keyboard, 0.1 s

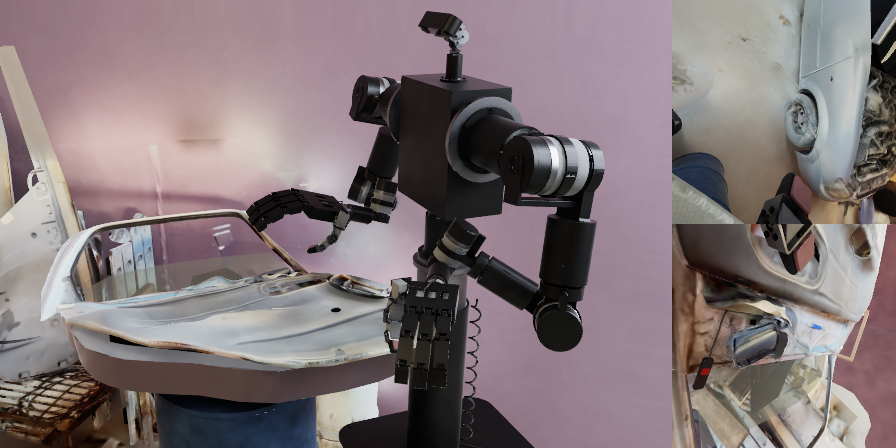R -112 762 1917, -25 32 -91, -97 -9 23, 117, tips -37 84 167, 68 210 227, 66 239 202, 64 257 170. L 152 791 1327, -87 36 -33, -44 -28 85, 122, tips -34 -91 164, 69 -223 214, 64 -250 188, 61 -267 155. Camera 999, 0 34 94, 100 0 0

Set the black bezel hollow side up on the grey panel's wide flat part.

R> d32 f2 s26 i1 q7 j1
